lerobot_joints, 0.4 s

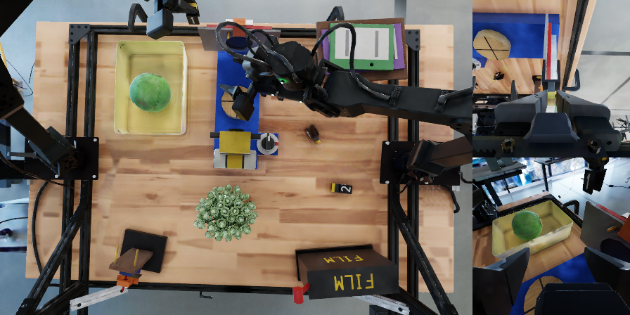R joints -22 102 64 10 0 7, 194 20 164, 32 82 -48, 90 -42 -11, 66. L joints 51 113 113 -65 28 45, 309 101 225, -1 -60 -80, 100 -1 -1, 8. Camera -14 -5 737, 3 2 -100, 2 -100 -2
{"right_j1.pos": -22.0, "right_j2.pos": 102.2, "right_j3.pos": 63.7, "right_j4.pos": 10.5, "right_j5.pos": -0.4, "right_j6.pos": 6.9, "right_grip.pos": 82, "left_j1.pos": 51.0, "left_j2.pos": 113.1, "left_j3.pos": 113.1, "left_j4.pos": -64.5, "left_j5.pos": 28.4, "left_j6.pos": 44.6, "left_grip.pos": 10}

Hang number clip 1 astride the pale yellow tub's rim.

{"right_j1.pos": -23.5, "right_j2.pos": 101.4, "right_j3.pos": 58.8, "right_j4.pos": 17.2, "right_j5.pos": -2.4, "right_j6.pos": 7.7, "right_grip.pos": 83, "left_j1.pos": 53.8, "left_j2.pos": 112.3, "left_j3.pos": 112.8, "left_j4.pos": -67.8, "left_j5.pos": 29.2, "left_j6.pos": 48.5, "left_grip.pos": 0}
